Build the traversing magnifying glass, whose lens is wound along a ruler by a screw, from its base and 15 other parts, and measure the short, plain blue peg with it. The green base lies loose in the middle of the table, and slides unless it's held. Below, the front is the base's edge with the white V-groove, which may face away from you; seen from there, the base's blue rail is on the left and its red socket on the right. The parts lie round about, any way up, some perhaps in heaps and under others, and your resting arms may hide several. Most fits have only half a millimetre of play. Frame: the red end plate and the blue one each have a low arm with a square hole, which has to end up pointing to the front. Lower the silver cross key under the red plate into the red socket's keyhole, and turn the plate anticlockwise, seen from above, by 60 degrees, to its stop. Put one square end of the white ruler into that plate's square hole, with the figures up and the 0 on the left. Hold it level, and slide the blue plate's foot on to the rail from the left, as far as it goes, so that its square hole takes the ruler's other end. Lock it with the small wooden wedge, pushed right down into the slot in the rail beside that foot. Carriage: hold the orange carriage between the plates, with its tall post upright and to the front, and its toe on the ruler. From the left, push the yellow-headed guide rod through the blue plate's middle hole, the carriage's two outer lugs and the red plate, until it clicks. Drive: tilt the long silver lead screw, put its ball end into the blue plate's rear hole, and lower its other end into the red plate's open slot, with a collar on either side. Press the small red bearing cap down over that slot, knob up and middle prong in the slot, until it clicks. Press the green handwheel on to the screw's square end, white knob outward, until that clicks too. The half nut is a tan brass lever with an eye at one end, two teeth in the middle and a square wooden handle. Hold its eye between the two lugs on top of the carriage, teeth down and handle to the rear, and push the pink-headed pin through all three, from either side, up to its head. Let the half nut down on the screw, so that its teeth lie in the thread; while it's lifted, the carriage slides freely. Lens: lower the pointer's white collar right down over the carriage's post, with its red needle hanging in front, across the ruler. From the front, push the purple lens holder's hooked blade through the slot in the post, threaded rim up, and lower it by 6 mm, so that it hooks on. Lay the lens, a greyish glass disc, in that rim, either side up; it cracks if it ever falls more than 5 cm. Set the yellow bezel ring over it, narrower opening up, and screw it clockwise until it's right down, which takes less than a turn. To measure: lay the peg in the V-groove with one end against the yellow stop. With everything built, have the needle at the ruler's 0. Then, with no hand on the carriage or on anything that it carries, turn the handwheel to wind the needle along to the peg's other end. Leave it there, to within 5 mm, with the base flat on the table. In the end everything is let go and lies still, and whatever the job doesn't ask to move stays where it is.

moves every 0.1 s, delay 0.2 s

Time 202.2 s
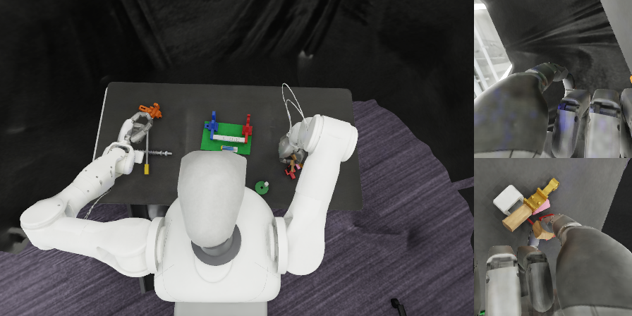C572 R566798339544587477580450468012e562674319 L419764376583517553444535575000e367713267

R495494502501503501491
R491495507501506502491
R490495508501507502491
R490495507502507501491
R489494508502506501491
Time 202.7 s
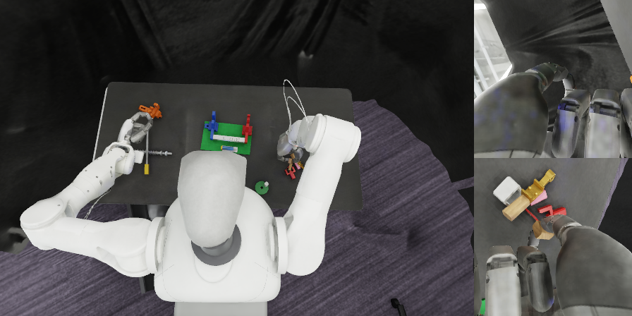C572 R563795340542588476579452462012e563670318 L419764376583517553444535575000e367713267

R491495506501505501491
R492496506501505502491
R490495507501506502491
R490494508502507501491
R490495508502507501491
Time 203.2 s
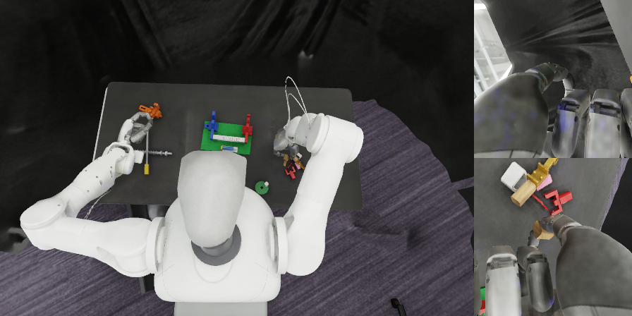C572 R557792344537589474576455453012e563669317 L419764376583517553444535575000e367713267

R489495508501506502491
R491495506501505502491
R492495506501505502491
R491495507502506501491
R490495508502507501491
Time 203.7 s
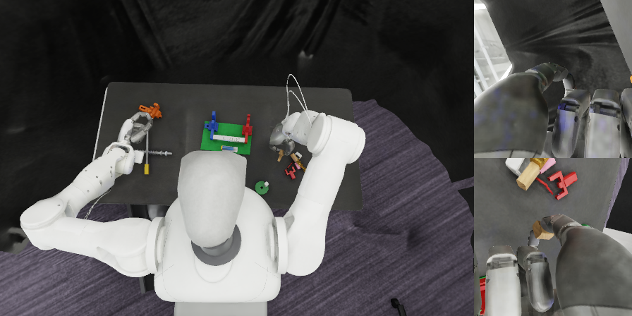C572 R552789348531591472571459443012e564667316 L419764376583517553444535575000e367713267

R489495508501507502491
R489494508501507502491
R492495506501505501491
R492496506502505501491e507500498
R490495507502506502491e507500498
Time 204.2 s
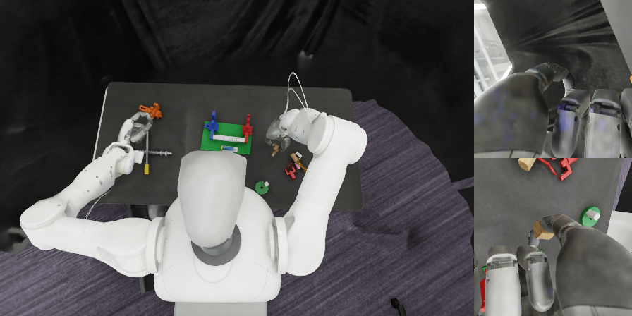C572 R547787352525592471565462434012e564666316 L419764376583517553444535575000e367713267

R490494507501507502491
R490495508501507502491
R489495508502506502491
R491495506502505501491
R492495506501505501491
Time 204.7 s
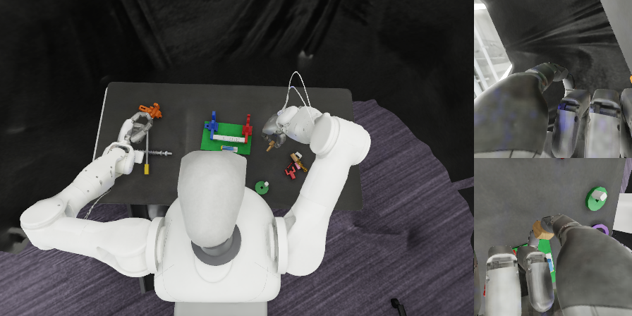C572 R541784356519594472558466426012e565666315 L419764376583517553444535575000e367713267

R490495507501506501491
R489495508501507502491
R489495507501507502491
R490495507502507501491
R492495506502505501491
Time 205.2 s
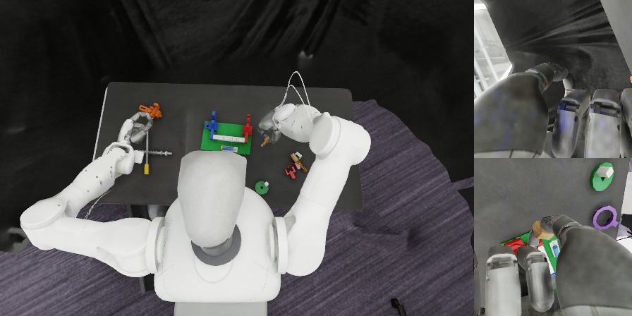C572 R536781360513595472550469419012e565665315 L419764376583517553444535575000e367713267

R492495506501505502491
R490495507501506502491
R490495508501506501491
R489495508501506501491
R489495507502507502491
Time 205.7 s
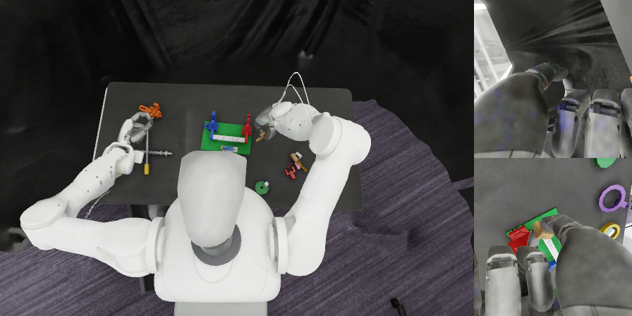C572 R531779363507596474541473413012e565664314 L419764376583517553444535575000e367713267

R492495506502506502491
R492495506501505501491
R490495507501506501491
R489495508502506502491
R489495508502506502491
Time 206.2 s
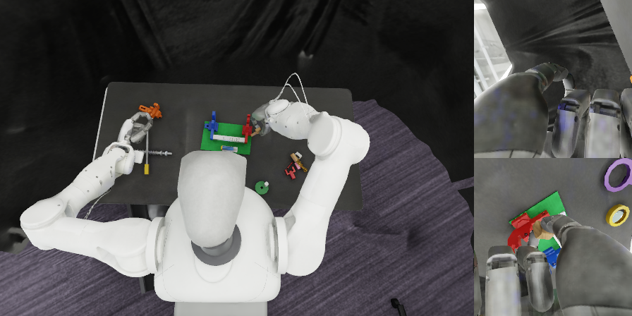C572 R526776367502597476532476408012e564664314 L419764376583517553444535575000e367713267

R489494507501507502491
R492495506501505501491
R492496506501505501491
R490495507501506502491
R489495507501507502491
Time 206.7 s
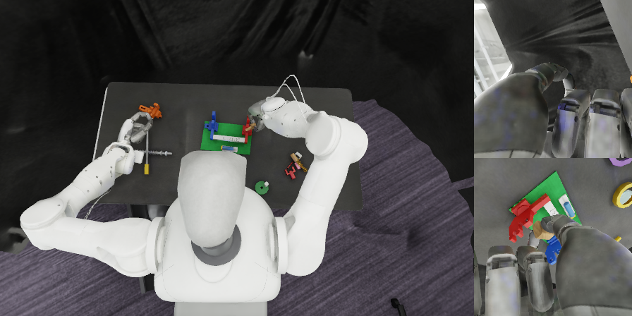C572 R521774371497598478522480405012e563664315 L419764376583517553444535575000e367713267

R489495507502507501491
R490495507502506501491
R492496506501505501491
R491496507501505502491
R489496507501506502491
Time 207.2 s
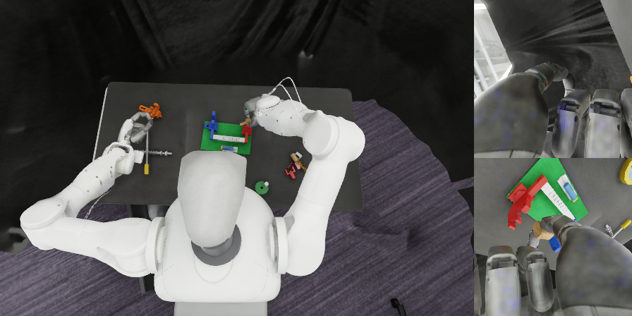C572 R515771375492598482511483402012e561664315 L419764376583517553444535575000e367713267

R489495507502507502491
R489495508502507502491
R489496508501506501491
R492497505501505501491
R492502505501505501491
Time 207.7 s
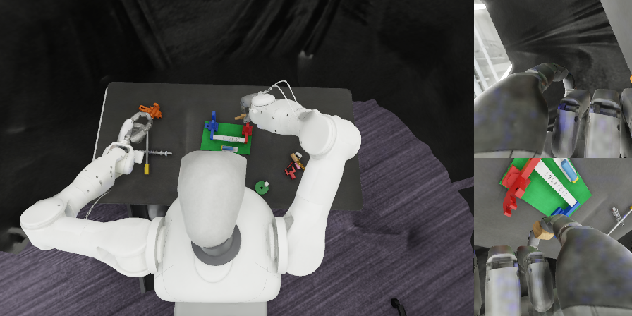C572 R510769380486598486499486401012e560665316 L419764376583517553444535575000e367713267

R490506506501505501491
R490507506501506502491
R490507507502506502491
R490507507502506501491
R490507506501506501491
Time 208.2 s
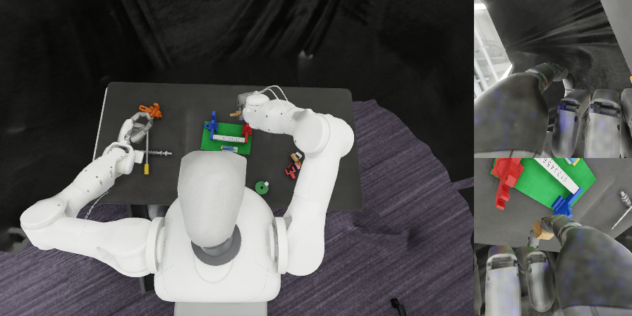C572 R505770383483598490489488401012e557668318 L419764376583517553444535575000e367713267

R492509505501505502491
R493511505501504501491
R493511504500504501491
R493511504501504501491
R494512504501504501491
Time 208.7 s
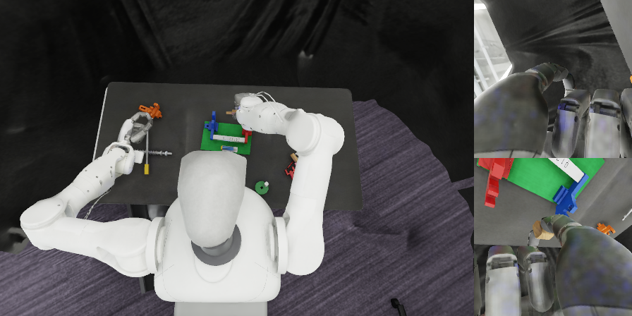C572 R501775387480598494480490402012e553673321 L419764376583517553444535575000e367713267

R493512504501503501491e487508503
R493512504501504501491e486508503
R493512504501504501491
R497507502
R496507502500502501491
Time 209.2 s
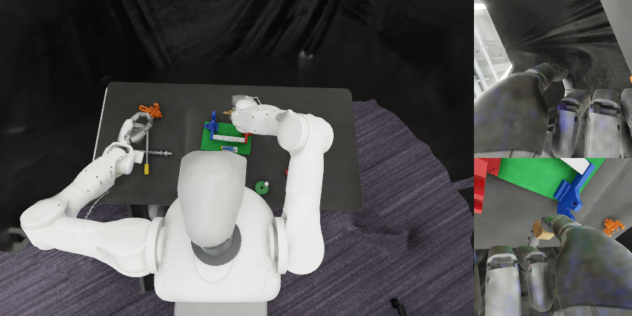C572 R497782389478597497473491404012e548678323 L419764376583517553444535575000e367713267

R494510504500503501491
R493512504501504501491
R493511504501504501491
R493511504501504501492
R494512504501504501492
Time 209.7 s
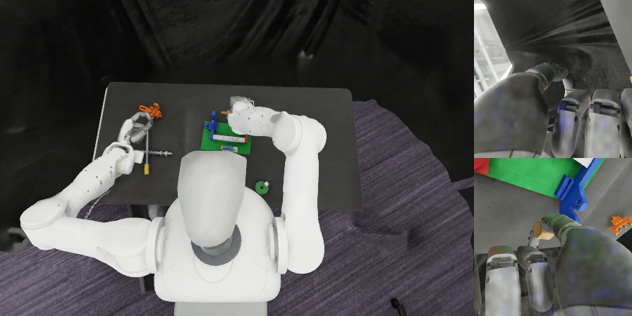C572 R494787392476597500468492406012e545683325 L419764376583517553444535575000e367713267

R494512504500504501492
R493511504500504501492
R495507502
R496506502501502500492
R496508503501503501492
